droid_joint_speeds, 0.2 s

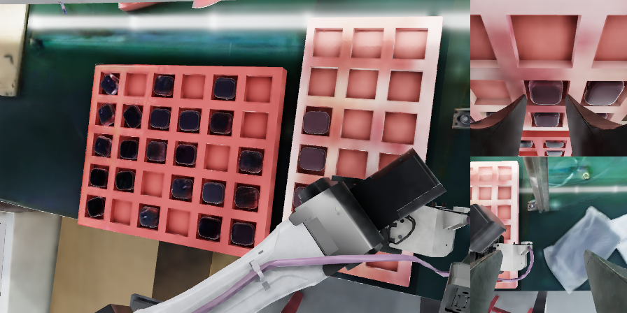R joints -17 58 74 -52 -14 -9, 269 -252 307, 82 -1 -57, -2 -100 -2, 87. L joints -48 121 91 -59 0 42, 270 -60 38, 1 -1 -100, -100 1 -1, 42. Camera 319 -169 723, 1 40 -92, 12 -91 -40

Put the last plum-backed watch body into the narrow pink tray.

[0.00, 0.00, 0.00, 0.00, 0.00, 0.00, 0.00, 0.02, -0.38, -0.03, 0.04, 0.04, 0.02, 0.54]
